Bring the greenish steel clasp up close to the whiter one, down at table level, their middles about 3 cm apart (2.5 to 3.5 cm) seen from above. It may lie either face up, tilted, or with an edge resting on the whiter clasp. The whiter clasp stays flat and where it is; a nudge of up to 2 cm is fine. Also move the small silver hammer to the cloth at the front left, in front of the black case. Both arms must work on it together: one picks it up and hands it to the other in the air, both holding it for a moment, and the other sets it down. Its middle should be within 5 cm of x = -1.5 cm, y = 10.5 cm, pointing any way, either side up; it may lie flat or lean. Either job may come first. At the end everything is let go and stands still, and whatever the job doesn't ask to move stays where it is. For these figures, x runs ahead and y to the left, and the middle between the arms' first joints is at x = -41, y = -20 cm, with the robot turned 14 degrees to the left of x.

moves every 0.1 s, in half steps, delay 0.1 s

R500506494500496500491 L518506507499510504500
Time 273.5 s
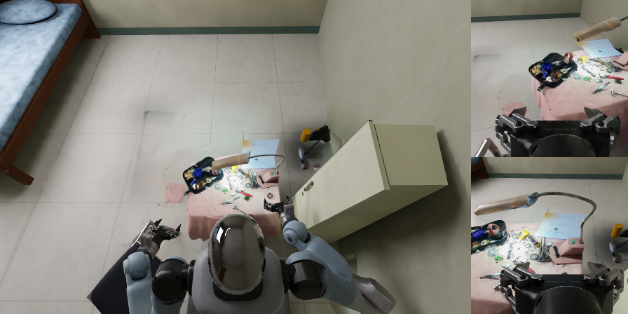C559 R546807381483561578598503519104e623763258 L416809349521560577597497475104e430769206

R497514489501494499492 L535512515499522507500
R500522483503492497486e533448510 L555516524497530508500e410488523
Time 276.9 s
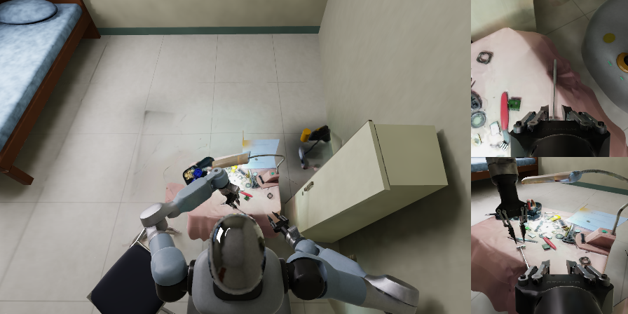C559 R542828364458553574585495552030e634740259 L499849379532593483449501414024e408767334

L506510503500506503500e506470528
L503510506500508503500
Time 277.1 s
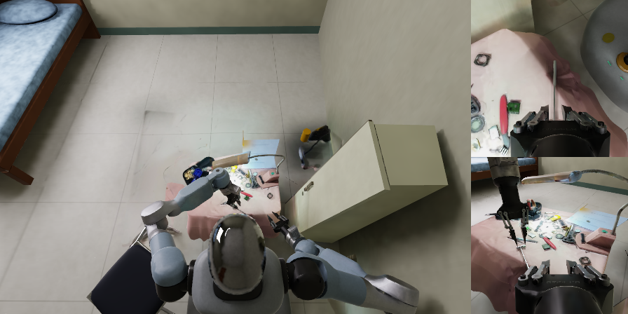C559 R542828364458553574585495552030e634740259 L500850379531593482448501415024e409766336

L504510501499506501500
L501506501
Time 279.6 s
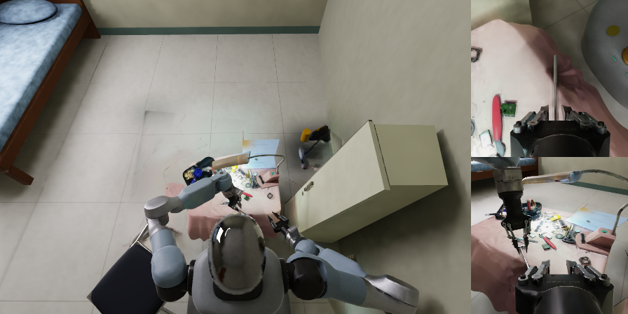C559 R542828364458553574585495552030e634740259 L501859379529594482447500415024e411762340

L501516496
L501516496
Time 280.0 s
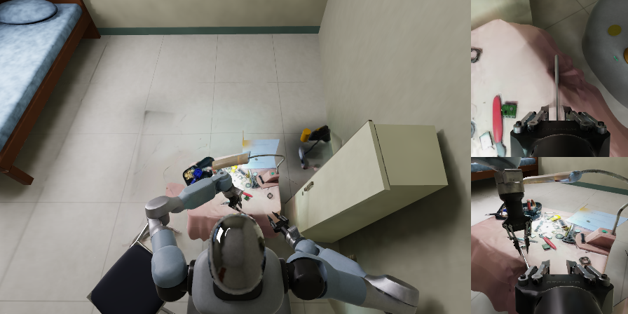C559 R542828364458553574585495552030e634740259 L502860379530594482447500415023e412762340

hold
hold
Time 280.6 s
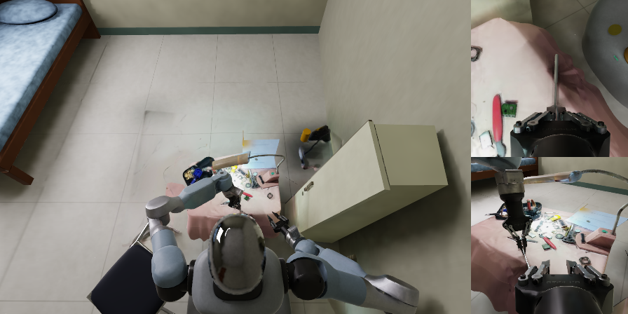C559 R542828364458553574585495552030e634740259 L502860379529594482447500415005e412762341

L501504499500500500495
L500502497500500500495
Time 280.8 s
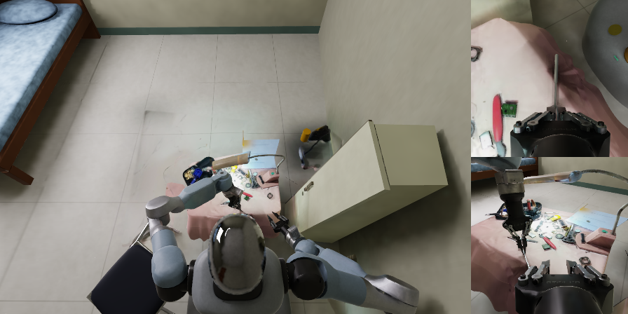C559 R542828364458553574585495552030e634741259 L502860379529594482447500415005e412762341

L500502497
L500504497
L500502497
hold
R480504506497494500500 L499484499
R462508510497490500500 L496464499
R446508520500488500500 L489444506
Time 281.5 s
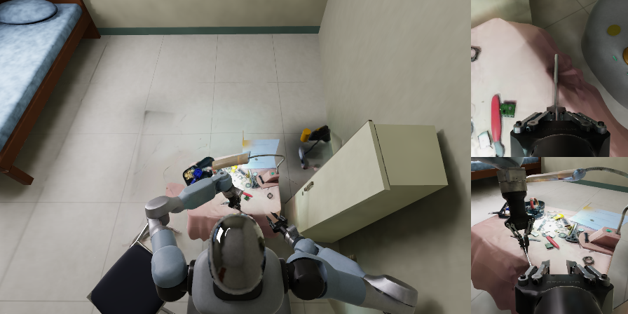C559 R539829364456554572583496555030e633743259 L501859378529594481447499415005e411762340

R435512520500486500500 L483434514
R453508519500490500500 L486450514
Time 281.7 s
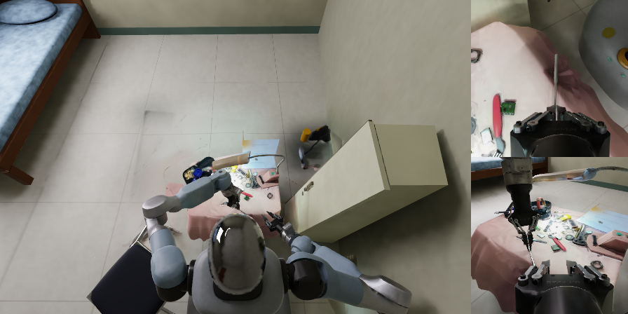C559 R533830365452554569581496559030e630749259 L499854378528594481447499415005e409760341

R453508519497490500500 L475466517
R442514519497486500500 L458472517
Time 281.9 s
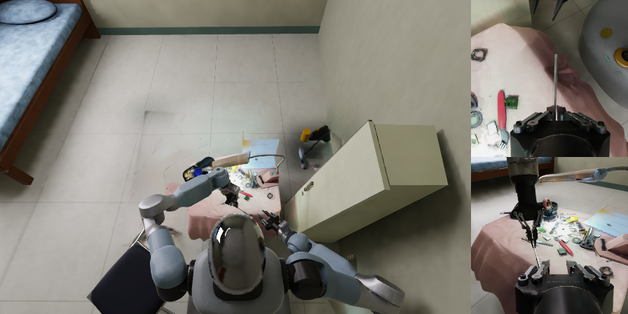C559 R528831367450555567578496562030e628755260 L497850379529594481447499415005e406758340

R451506519500488500500 L460476520e472468500
R453510519499488499500 L460482520501502499495e475470500
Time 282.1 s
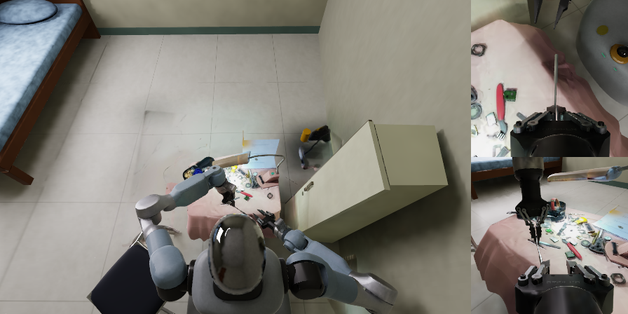C559 R522832368446555563575497566030e625761262 L492848381529594481447499415005e404756340

R441512520497486500500 L449490520
R452510517499490501500 L453494519
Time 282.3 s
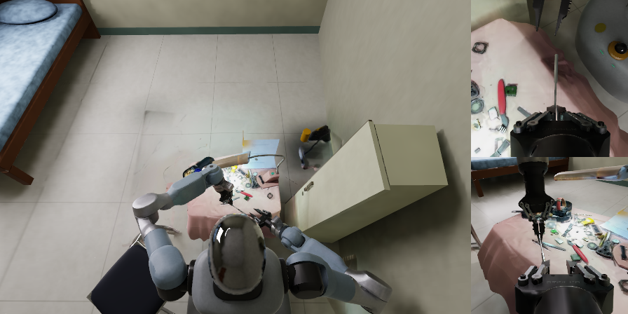C559 R516834370443556560572498570030e623765265 L488847382529594481446500416005e401753340

R453510519500488500500 L458492517
R442516519499484499500 L456490519
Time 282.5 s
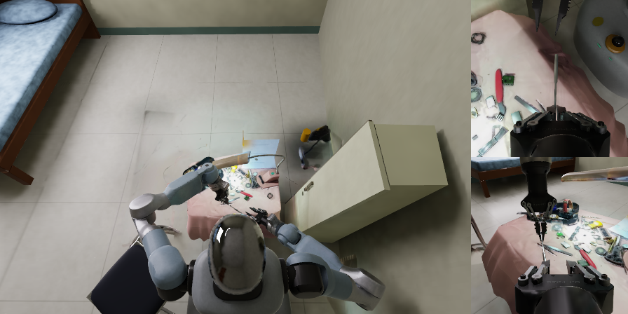C559 R511835371440556557569498573030e620769268 L483848383529594481446499416005e399752338

R452510520499490499500 L459492519
R460510517499492499500 L472492517e486478500
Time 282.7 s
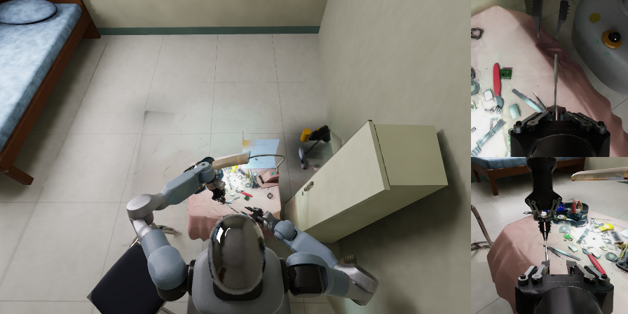C559 R505836373438556554565499576030e617773272 L478848385528594481446499416005e397751338

R459510513497490500500 L482490513e489476503
R462508513499490501500 L477492514
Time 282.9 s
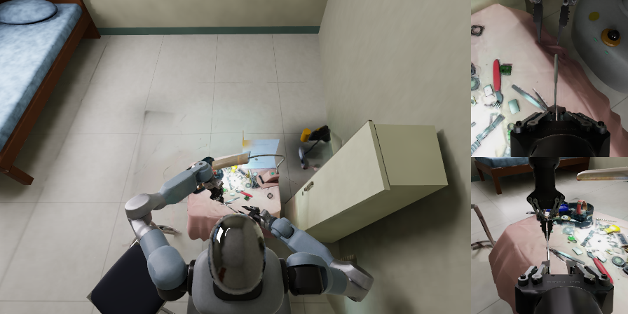C559 R500837374436557551562499578030e615776275 L476847386529594481446499416005e396750338

R473508513500492500500 L482494510
R486506509 L490494507
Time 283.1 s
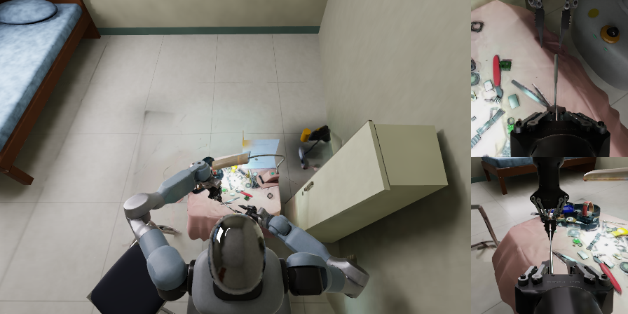C559 R497838375434557549559500581030e613778278 L474847386529594481446500416005e395749337

R487504507 L497492506
R486504506499496499500e499500524 L501492504
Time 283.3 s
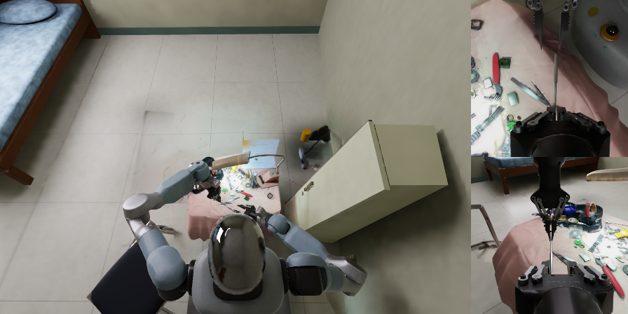C559 R495838376433557548558500581030e612779279 L473847387529594481446499416005e395748337

R486502506e500498528 L501492504e499480507
R493502507 L501496504e497480508
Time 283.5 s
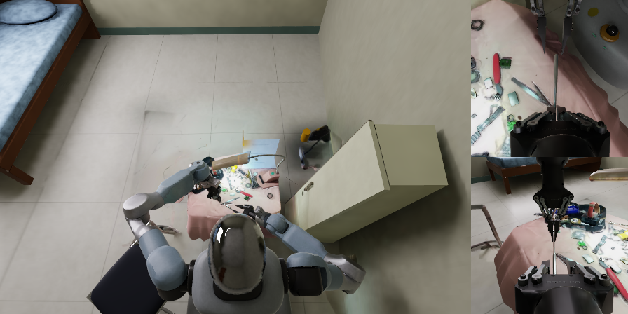C559 R493839376432557547557501582030e611780281 L473847387529594481446500416005e395748338

R493506504499498499500 L497498503
R490504504
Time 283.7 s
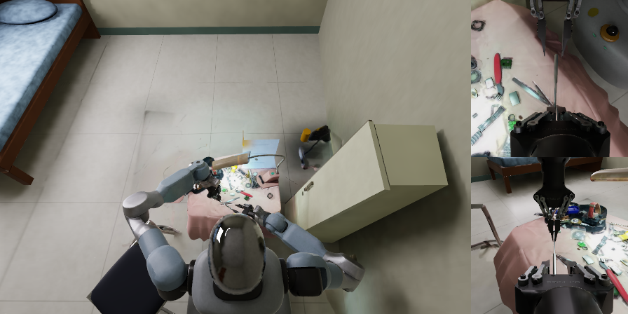C559 R492839376432557546556500583030e611780283 L473847387529594481446500416005e395746338

R490502507500498500500
R492502503
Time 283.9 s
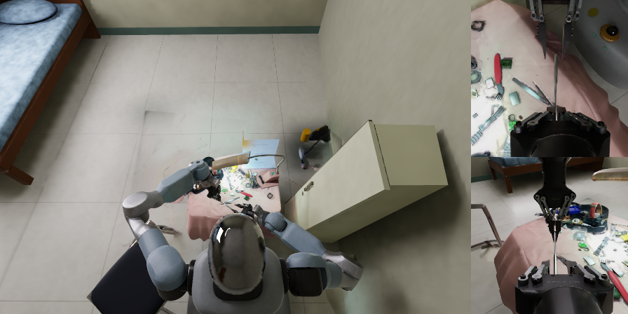C559 R491839377432557545556501583030e610780284 L473846387529594481446500416005e394746338

R497500503e504494516
Re506494514 Le499488504
